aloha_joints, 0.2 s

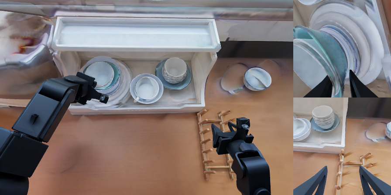R joints -7 24 18 -117 -18 -22 60, 440 -228 177, 82 5 -57, 7 -100 0, 57. L joints 62 -30 -62 57 -34 -56 8, 629 231 120, 46 -24 -86, -77 39 -51, 27. Camera 306 69 782, 38 -7 -92, -5 -100 5
[1.086, -0.521, -1.082, 0.993, -0.593, -0.985, 0.148, 0.27, -0.122, 0.428, 0.309, -2.038, -0.313, -0.380, 1.055, 0.57]

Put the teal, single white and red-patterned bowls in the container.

[1.080, -0.517, -1.086, 0.967, -0.594, -0.994, 0.149, 0.30, -0.122, 0.428, 0.309, -2.038, -0.313, -0.380, 1.055, 0.58]
